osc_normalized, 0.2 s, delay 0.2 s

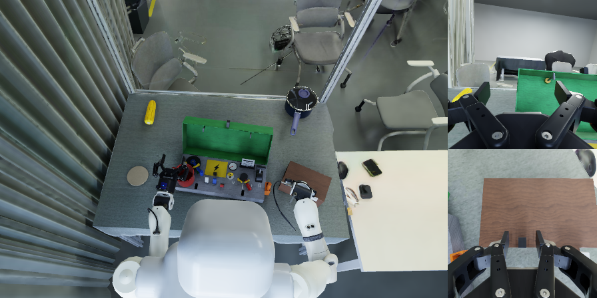R 421 -345 125, 49 -21 -85, -39 -92 0, 42. L 494 216 219, 99 -12 11, -13 -99 9, 88. Camera -22 -19 1273, 47 2 -88, 5 -100 1

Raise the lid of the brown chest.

[0.001, -0.002, 0.006, -0.004, -0.001, -0.002, 0.82, 0.000, -0.004, 0.001, 0.000, 0.000, 0.000, -1.00]
